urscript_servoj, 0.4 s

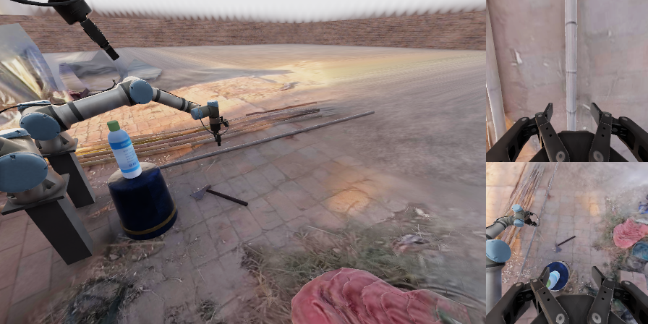R joints -72 -54 -111 -79 84 15, 368 -250 790, 48 2 -88, 4 -100 -1, 88. L joints -80 -170 -40 -58 90 20, 886 225 157, 7 -1 -100, -17 -98 0, 79. Camera 353 -1073 848, 43 74 -52, 86 -50 0
servoj([-1.2570, -0.9351, -1.9338, -1.3833, 1.4624, 0.2538]) # right
rq_move(0) # right
servoj([-1.3965, -2.9609, -0.6910, -1.0045, 1.5693, 0.3541]) # left
rq_move(25) # left

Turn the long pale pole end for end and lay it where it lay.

servoj([-1.3957, -3.0100, -0.6683, -0.9718, 1.5636, 0.3546]) # left
rq_move(55) # left
